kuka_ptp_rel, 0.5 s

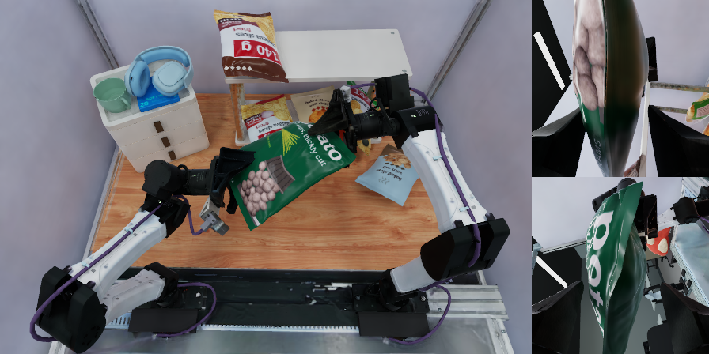R joints 13 86 91 -51 -78 55, 237 -71 401, -8 99 -15, -17 -16 -97, 83. L joints -27 57 36 45 67 73, 197 48 380, -8 -98 18, 5 -18 -98, 64. Camera -166 13 953, 51 2 -86, 2 -100 -2

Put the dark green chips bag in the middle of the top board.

R: PTP_REL {A1 -0.13, A2 0.06, A3 0.17, A4 -0.17, A5 -0.03, A6 -0.33}
R: GRIP(68.1)
L: GRIP(57.4)
